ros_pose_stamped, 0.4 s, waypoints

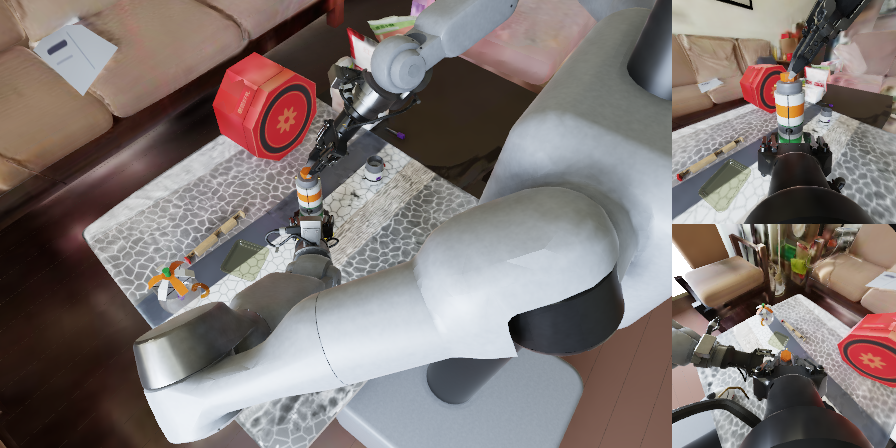R 466 -20 291, 38 43 -82, 74 -67 -1, 25. L 462 -13 155, 59 -67 -46, -75 -66 0, 56. Camera 28 449 992, 36 -46 -82, -79 -62 0
right_pose: {position: {x: 0.4664, y: -0.0203, z: 0.2915}, orientation: {x: -0.872, y: -0.387, z: -0.272, w: 0.125}}
right_gripper: {position: 0.0249}
left_pose: {position: {x: 0.4617, y: -0.0132, z: 0.1549}, orientation: {x: 0.778, y: -0.353, z: 0.473, w: 0.213}}
left_gripper: {position: 0.0560}

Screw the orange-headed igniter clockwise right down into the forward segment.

right_pose: {position: {x: 0.4631, y: -0.0166, z: 0.2910}, orientation: {x: -0.945, y: -0.132, z: -0.296, w: 0.044}}
right_gripper: {position: 0.0000}
left_pose: {position: {x: 0.4613, y: -0.0138, z: 0.1550}, orientation: {x: 0.778, y: -0.354, z: 0.473, w: 0.214}}
left_gripper: {position: 0.0147}
